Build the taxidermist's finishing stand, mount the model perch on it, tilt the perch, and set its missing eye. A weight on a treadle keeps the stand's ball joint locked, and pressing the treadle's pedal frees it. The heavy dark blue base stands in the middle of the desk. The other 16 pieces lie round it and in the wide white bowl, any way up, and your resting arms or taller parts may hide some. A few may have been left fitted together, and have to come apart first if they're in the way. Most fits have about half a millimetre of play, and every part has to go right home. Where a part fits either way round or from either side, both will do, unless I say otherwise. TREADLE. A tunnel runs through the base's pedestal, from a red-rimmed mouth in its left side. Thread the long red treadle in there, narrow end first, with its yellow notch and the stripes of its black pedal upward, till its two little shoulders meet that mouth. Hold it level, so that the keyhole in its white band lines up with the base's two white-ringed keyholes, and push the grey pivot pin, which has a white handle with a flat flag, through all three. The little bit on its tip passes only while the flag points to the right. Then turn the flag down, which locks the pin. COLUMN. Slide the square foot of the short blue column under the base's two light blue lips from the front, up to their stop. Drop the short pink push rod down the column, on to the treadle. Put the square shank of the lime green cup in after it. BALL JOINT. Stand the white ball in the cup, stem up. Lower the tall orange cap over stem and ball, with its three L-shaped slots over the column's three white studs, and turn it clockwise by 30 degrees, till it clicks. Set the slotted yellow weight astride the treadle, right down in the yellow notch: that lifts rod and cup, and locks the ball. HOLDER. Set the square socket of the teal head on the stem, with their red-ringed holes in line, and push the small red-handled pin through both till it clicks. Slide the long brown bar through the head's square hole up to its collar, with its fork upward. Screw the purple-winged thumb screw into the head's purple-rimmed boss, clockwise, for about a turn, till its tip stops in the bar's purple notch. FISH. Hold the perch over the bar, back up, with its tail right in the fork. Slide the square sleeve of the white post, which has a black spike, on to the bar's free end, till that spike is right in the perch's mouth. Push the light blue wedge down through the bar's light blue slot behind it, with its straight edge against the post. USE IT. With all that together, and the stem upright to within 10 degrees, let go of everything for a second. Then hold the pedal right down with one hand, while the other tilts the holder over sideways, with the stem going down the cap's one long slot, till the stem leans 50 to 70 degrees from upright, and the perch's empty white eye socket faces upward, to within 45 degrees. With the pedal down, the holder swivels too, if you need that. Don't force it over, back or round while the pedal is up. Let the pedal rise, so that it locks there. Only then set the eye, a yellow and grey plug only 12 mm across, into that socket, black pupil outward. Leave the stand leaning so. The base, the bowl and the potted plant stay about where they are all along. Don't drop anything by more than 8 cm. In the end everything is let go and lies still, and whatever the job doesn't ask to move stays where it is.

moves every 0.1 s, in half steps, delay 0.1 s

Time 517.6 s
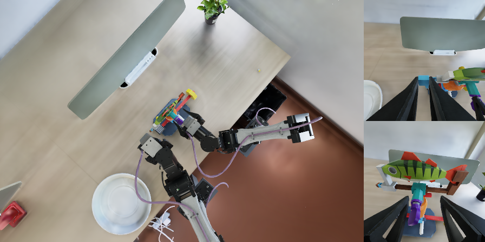C585 R494728276423518562560486579058 L461718253437547562568493573018

R494522479495488491500 L492474524537494531490
R491518481496490496500 L498478521533496527490
R489512483496490498500 L499478517528496524490
R489508483494490500500 L501480510522496518490
R491506484496492501500 L504482507517496512490
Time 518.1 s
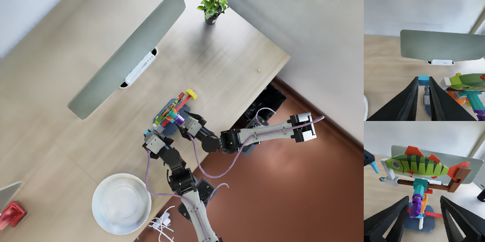C585 R494730275423521560557484580058 L461720257432532566567492573019

R493506490496496501500 L504490504511498509490
R495504494 L504502504508498506490
R496504498 L504514504505498506490
L504512502
L501508501
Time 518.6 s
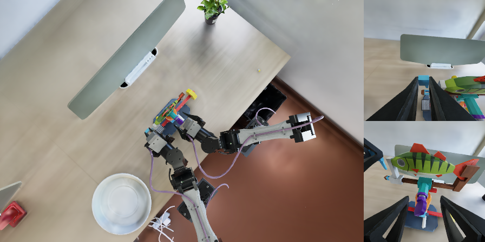C585 R493731273421523557555485582059 L462720258430526567567491573018

R500496500
R501496501
R501496501 L501504499
R500496503 L501506499
R500496503 L501506499
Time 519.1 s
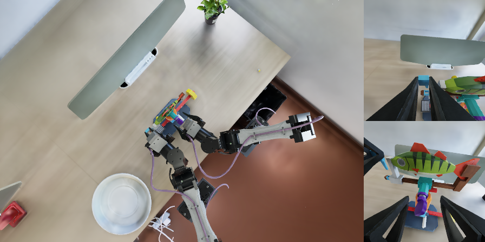C585 R493731273421523557555485582059 L462719258430525567567490574018

R500496503
R501496501
R500496503 L501496499
R500496503
hold
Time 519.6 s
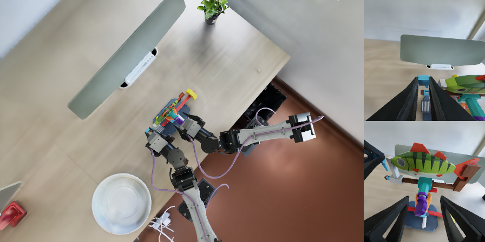C585 R493731273421522557555486582059 L462720258430524567567491574018

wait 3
L503502497
L504506499497500503490
L507510499496500504490
L506508500496500507490
L503508500497500506490
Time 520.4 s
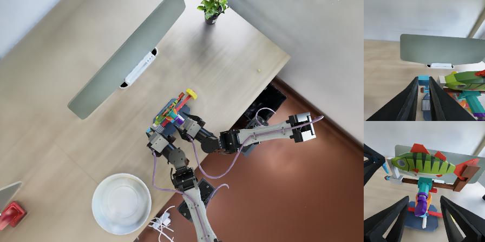C585 R493731273421522557555486582059 L463721258430524567567493574018

L500506500
L499506501
L500506503
L500504503
hold
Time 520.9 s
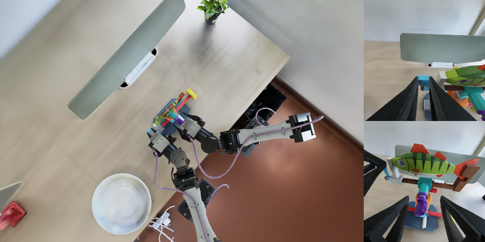C585 R493731273421522557555486582059 L463723258429524567568495574018

hold
hold
hold
hold
L499504501
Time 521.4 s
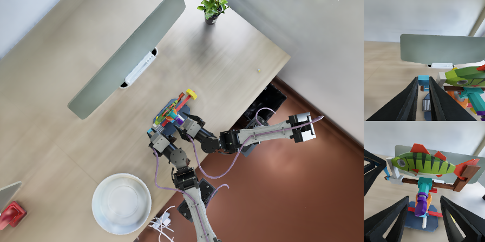C585 R493731273421522557555486582059 L463723258429523567567494574018

L499504501
L497502500
L494500500500498500490
L496500498
L496500498
L496498498
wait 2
L500504500
L501508501499500499490
L501508501
L501506501
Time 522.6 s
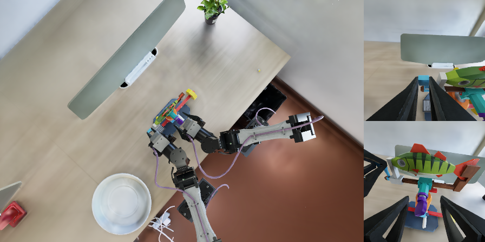C585 R493731273421522557555486582059 L463723258429523566567495574018

L501504501
L503504500
L503504500
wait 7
L497502500
L496502498
L497506500
L499510501
L500512503
L498512504
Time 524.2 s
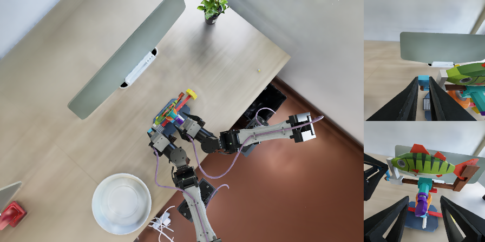C585 R493731273421522557555486582059 L463726258429524566567496574018

L498510504
L500510506
L500506506
L500506506
L500506506
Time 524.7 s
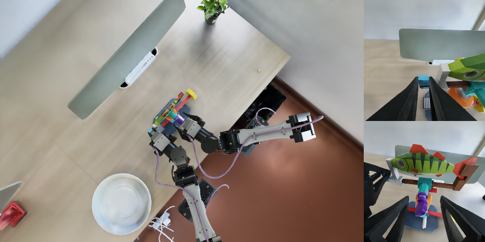C585 R493731273421522557555486582059 L463729259429525566567496574018

L500510506
L500508506
L501506504
L503504503
L503504503
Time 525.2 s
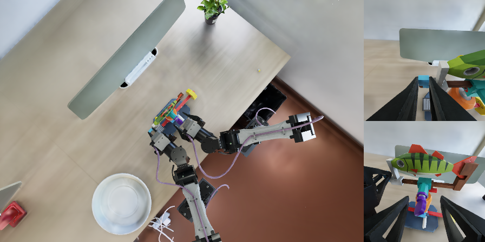C585 R493731273421522557555486582059 L463730259428523566566495575018

L503504503
L503504503
L503504503
L501504501
L501504501
hold
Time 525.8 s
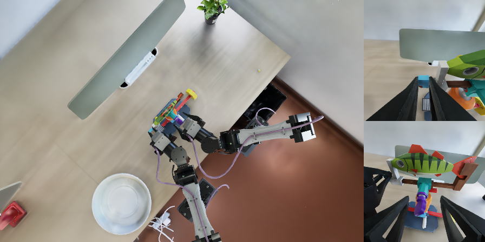C585 R493731273421522557555486582059 L463730259428523566567495574018

hold
L500506500500502497490
L497508500500502494490
L496508498502502493490
L497510500502502493490
L500510500500504494490
L500510500499504496490
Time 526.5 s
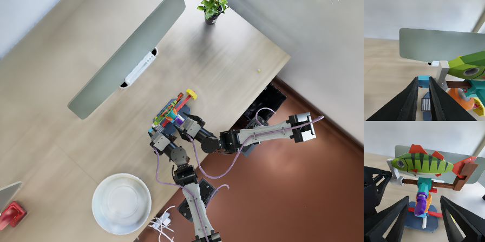C585 R493731273421522557555486582059 L463731259428523566566492575018

L500510500
L500510500
L500508500
L500508500
L501508499
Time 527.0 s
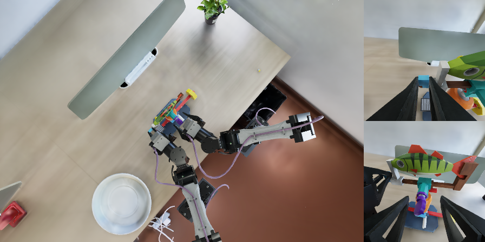C585 R493731273421522557555486582059 L463731259429523567567491574018

L501508499
L501508499
L501506499
L501506499
L501506499
L501506499
L501506499
L501506499
L501506499
L501506499
L501506499
L501506499
L501506499
L500500500500500500490
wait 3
L500500500500500500514
L500500500500500500512
L500500500500500500510
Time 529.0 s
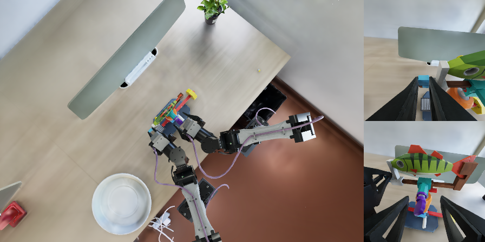C585 R493731273421522557555486582059 L463732259430524567567491573029

L499496501
L499496501
L499496501
L499496501
L497496500
L497496500
L499496501
L499496501
L499496501
L499496501
L499496501
L499496501
L499496501
L500496500
L499496499
L499496499
L499496499
hold
L499496499
L499496499
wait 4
L504488496
L510480490
L516478485
L522474480
L529488473499504501500
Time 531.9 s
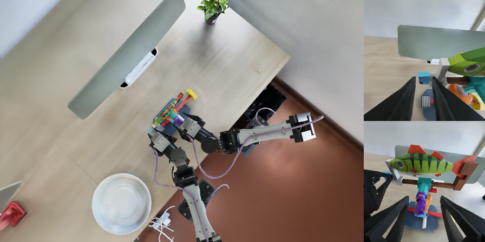C585 R493731273421522557555486582059 L465732258431526567568492573029

R500498500 L534504466494508503500
L522538471486514502487
L510566485480522502487
L504562499480524502493
L501564501483526502483
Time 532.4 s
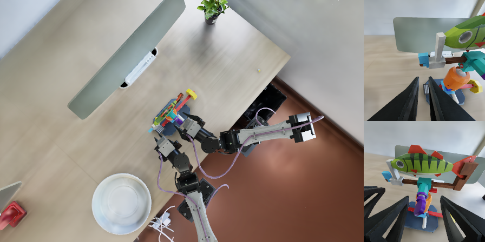C585 R493731273421522557555486582059 L469739252436533569573499568017

L505558509487532504483
L505548509493530504500
L510548507494534503500
L511542509498538504500
L510530510501534504500
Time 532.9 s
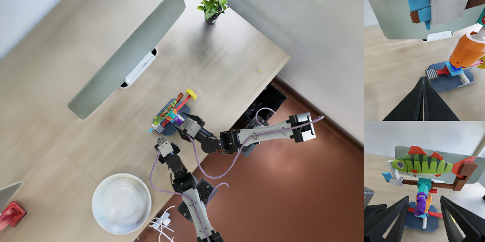C585 R493730273421522557555486582059 L469757250449547572583506555000

L514536509501540504500
L518534511503546503500
R497504500503504503500 L511528515504550502500
R494506500504508504500 L511518523507554502500
R493508501505514506500 L500496538514552503500
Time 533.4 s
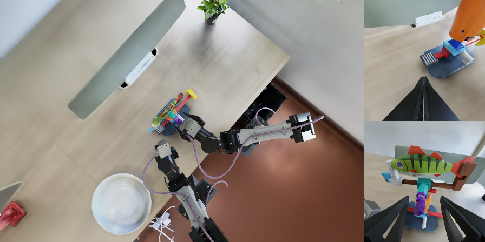C585 R493730273422521559557486581059 L471774247471558576594503534000

R489514497505514506500 L491478549520550503500
R490512495505514506495 L482462560522542506500
R492508497505512509495 L478454562525534509500
R493504498503510509500 L483460555524528511500
R494504497501506507500 L486466541520520509500
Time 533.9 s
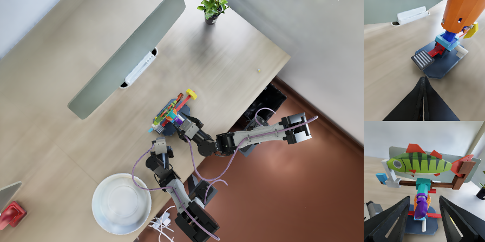C585 R492731273426517565563485576055 L469777253491557582599498513000

R494506497501504504500 L486468535517512509500
R495508494503504503500 L486466535515508510500
R495512494 L485468536515506510500
R493512493 L486472538514506509500
R495512494501502501500 L487474539514504509500
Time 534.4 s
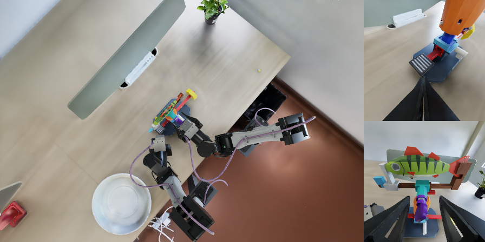C585 R491731274428514567566486574055 L469778255494555583600497510000

R496510496 L489470535514504509500
R499508496 L488466531514504509500
R501506499 L485464525514502509500
R501506499 L485466525514502509500
R501508501 L486468524512502507500
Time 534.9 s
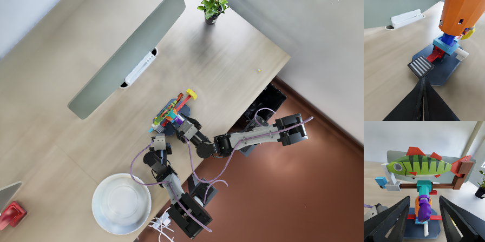C585 R490731273428513568567487573055 L469778257494555584600498508000

R501510501 L488470522512502507500
R501508501 L491472520510502507500
R500508500 L495480513507502504500
R500506500 L501490507
L501496501
